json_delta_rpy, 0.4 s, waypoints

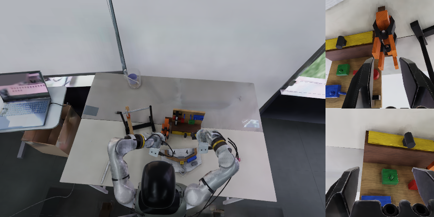R 344 -198 140, 47 7 -88, -11 99 2, 62. L 312 5 150, 48 -16 -86, 33 94 1, 28. Camera -90 -17 1136, 51 2 -86, 4 -100 0

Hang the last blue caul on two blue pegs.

{"right": {"position": {"x": -117.8, "y": 22.0, "z": -70.3}, "rotation": {"roll": 0.4, "pitch": -2.0, "yaw": 22.1}, "grip": 0.83}, "left": {"position": {"x": 0.1, "y": -0.1, "z": 0.1}, "rotation": {"roll": -0.1, "pitch": 0.0, "yaw": 0.1}}}
